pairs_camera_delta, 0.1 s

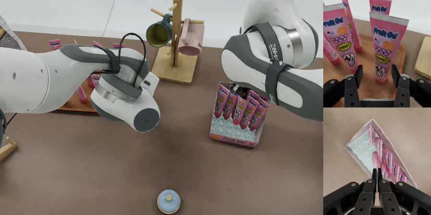R 240 -38 847, 6 55 83, 74 -59 34, 4. L -127 -100 1030, -26 -38 88, 95 -25 17, 57. Camera 851, -1 -57 -82

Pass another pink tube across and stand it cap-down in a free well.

R: position x=-1 y=+0 z=+5 rotation rx=-0.1 ry=-0.1 rz=+0.1 grip=-4 | L: position x=+4 y=-6 z=+12 rotation rx=+0.1 ry=+0.5 rz=+0.7 grip=-25
